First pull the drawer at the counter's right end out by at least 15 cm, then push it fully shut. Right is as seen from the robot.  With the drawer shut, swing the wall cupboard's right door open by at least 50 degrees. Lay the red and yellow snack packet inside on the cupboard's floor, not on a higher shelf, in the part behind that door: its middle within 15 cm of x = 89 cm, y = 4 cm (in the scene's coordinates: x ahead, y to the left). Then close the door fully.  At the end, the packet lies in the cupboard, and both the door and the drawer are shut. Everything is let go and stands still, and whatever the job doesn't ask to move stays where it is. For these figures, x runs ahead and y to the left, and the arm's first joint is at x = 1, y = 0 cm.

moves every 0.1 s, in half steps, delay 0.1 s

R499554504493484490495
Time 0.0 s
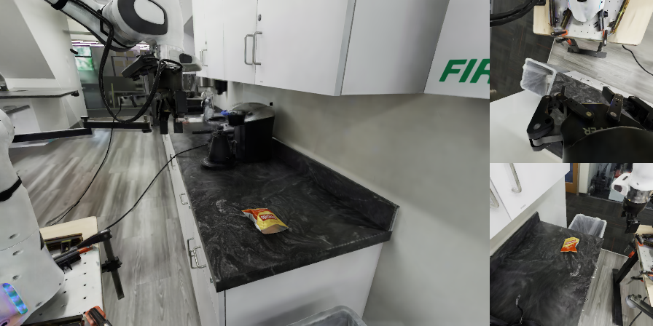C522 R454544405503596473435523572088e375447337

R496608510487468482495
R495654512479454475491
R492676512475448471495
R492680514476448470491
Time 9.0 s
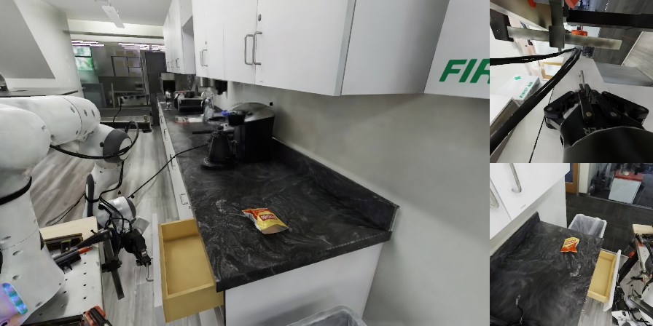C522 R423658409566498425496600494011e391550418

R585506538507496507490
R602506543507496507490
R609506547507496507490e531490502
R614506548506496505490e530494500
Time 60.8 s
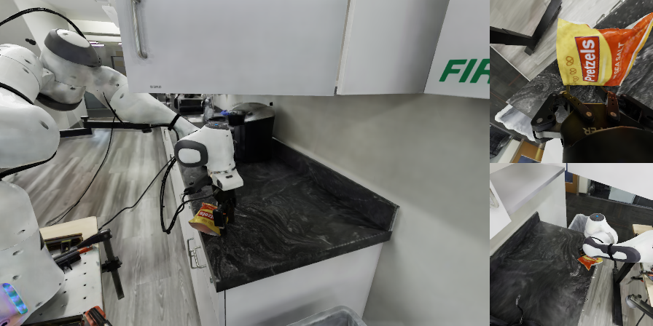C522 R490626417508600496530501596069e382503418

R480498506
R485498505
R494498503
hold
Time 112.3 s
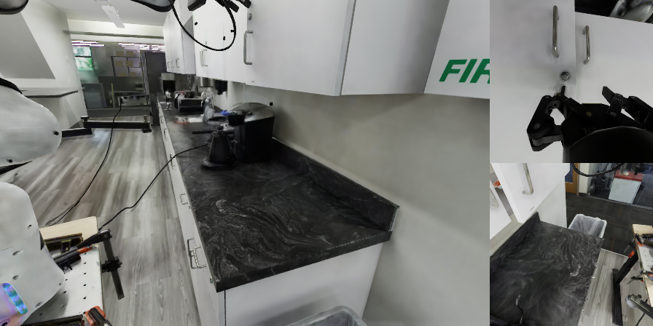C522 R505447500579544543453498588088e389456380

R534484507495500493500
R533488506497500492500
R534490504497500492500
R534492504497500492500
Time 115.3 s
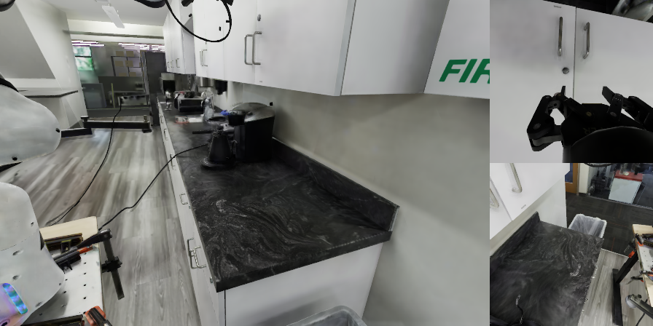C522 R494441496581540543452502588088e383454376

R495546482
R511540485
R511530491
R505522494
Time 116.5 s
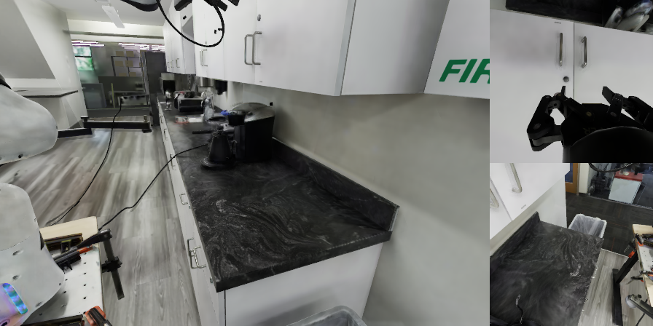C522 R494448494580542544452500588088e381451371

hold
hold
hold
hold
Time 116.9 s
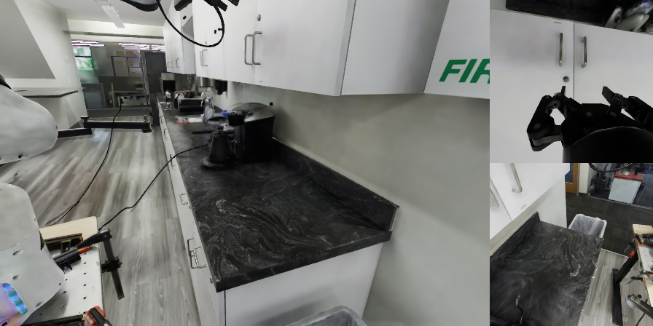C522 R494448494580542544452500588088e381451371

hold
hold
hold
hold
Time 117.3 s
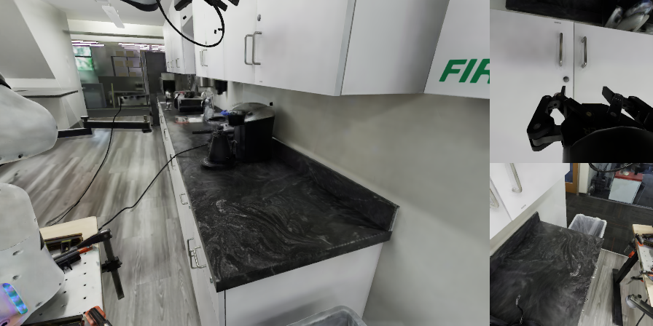C522 R494448494580542544452500588088e381451371

hold
hold
hold
hold
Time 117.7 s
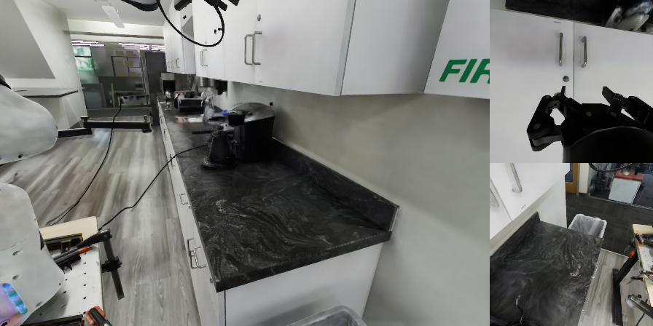C522 R494447494580542544452500588088e381451371

done
